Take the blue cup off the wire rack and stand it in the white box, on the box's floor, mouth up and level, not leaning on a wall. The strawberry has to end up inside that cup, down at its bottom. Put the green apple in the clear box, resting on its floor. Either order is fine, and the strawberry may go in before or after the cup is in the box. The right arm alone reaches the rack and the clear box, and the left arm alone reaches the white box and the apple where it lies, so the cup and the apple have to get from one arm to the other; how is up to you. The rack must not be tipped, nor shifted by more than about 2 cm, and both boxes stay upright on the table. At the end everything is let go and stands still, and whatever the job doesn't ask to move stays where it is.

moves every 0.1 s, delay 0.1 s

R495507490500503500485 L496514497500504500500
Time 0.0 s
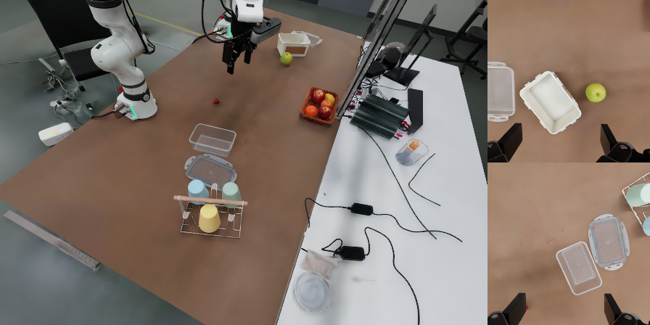C554 R504610428496600501440498420088e400554478 L620608663500600497451498413089e516553722

R490515480500505500484 L491528493500508500500
R490516477500506500486 L490531492500509500500
R488520471499509499500 L486536490500513499500
R487522468499511499500 L483537490500516499500
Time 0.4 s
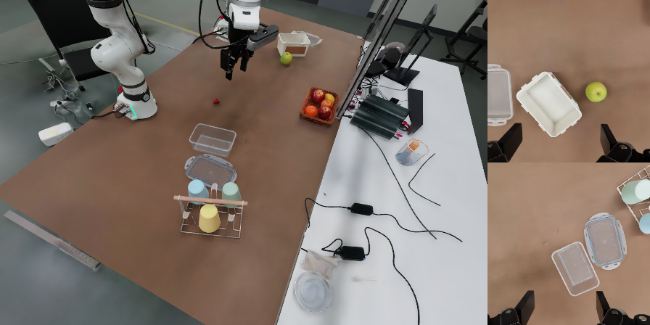C554 R501614422495600501437498423072e400554478 L619617661499600498445498416089e515553722

R485524466499512499500 L481538490500518499500
R484526464499514499500 L480537491500519498500
R484526464499516499500 L480536493499519498500
R485526464499517499500 L481533494499519498500
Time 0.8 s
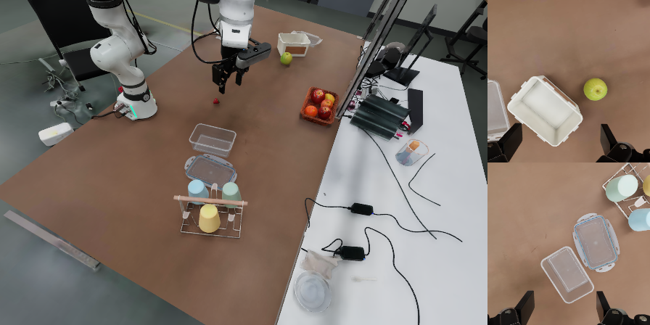C554 R496621411496600501428498431073e399554476 L616630657499600499431498427089e514553722

R485526465499517498500 L481532495499520498500
R485526464499518498500 L481531494499520498500
R486526465499518498500 L482530493499520499500
R486525465500518498500 L482530493500520499500
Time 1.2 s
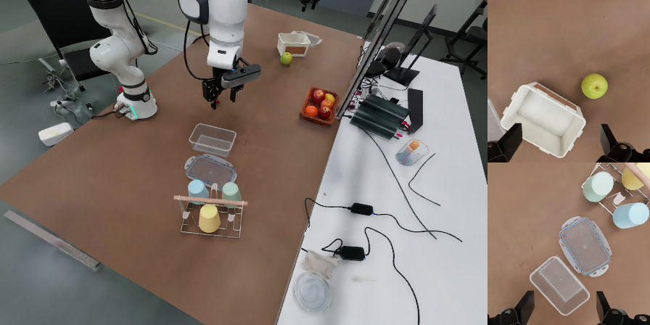C554 R491629400496600501417498444073e399554473 L612642655499600499419498442089e513553722

R487526465500519498500 L482530492500520499500
R488524467500518498500 L484529492499519498500
R489525467500519498500 L485531491499519498500
R489525467500519498500 L486532492500520498500
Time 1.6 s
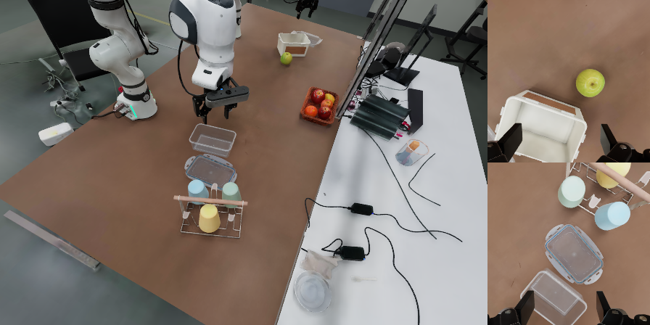C554 R486637389496600500409497459073e401555470 L608652652499600499409499458089e513553721

R490525467500518497500 L486532492500520499500
R489525466500518497500 L487533491500520499500
R489526466501518497500 L489535490500520499500
R489525466501518497500 L489536489500520499500
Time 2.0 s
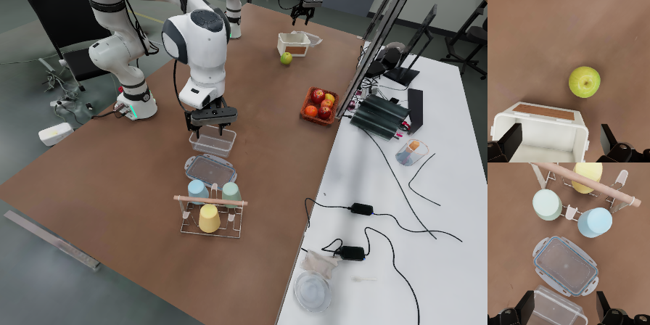C554 R480645378496600500403497475073e403557466 L603661650499600499403499476089e513553720

R490526465501518497500 L489539488500520499500
R491525463500517497500 L489541487501520498500
R492524463500516497500 L489542488501520498500
R493522464500514497500 L489542488501519498500
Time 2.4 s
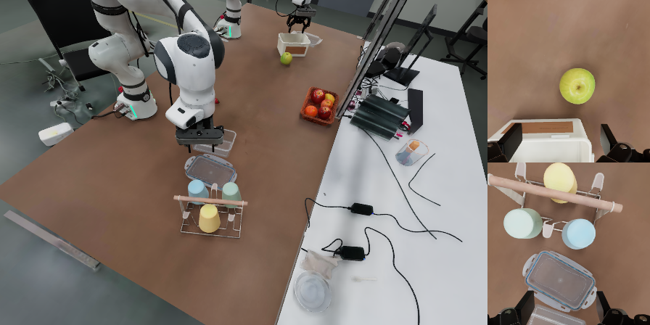C554 R475653368497600500401497490073e405560461 L600673647499600499400499494089e516554718

R496519467500512497500 L490538489501516498500
R498515472500510497500 L492533491501514498500
R500511476500509497500 L494527492501512498500
R502507481500507497500 L496521494501510498500
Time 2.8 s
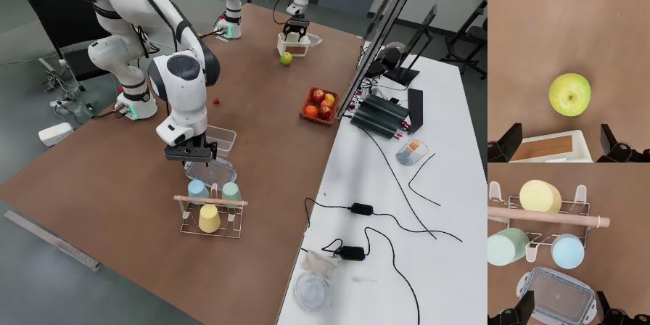C554 R471660360498600500400498499073e407562457 L596684644499600499400499507089e520556715

R503505484500506497500 L497516495500508498500
R504504486500504498500 L497513495500506498500
R504504487500504498500 L498511496500505498500
R505503487500503498500 L498511496501504499500
